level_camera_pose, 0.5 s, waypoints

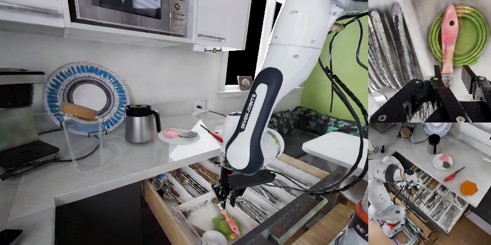R 179 476 532, 1 100 0, -95 1 -31, 34. Camera 378, 1 30 95, 100 -4 0
R545619383501600500405501469034

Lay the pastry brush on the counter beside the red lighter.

R545629382499600500405500467034
